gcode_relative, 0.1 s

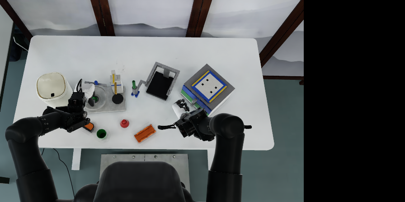R 449 -250 58, 25 -75 -61, 22 66 -72, 57, tips -55 116 179, -60 191 193, -61 125 142, -81 131 131, -100 135 121. L 497 219 61, 2 -34 -94, 100 9 -1, 8, tips 44 117 193, 51 155 204, 49 121 147, 71 121 140, 92 120 134. Camera 59 -41 1165, 36 -1 -93, 0 -100 1

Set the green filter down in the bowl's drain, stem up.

T1 G91 G1 X0.0 Y0.0 Z0.0 A0.0 B0.0 C0.0 S61.3
T2 G91 G1 X0.0 Y-0.2 Z-1.8 A0.0 B0.0 C0.0 S0.0
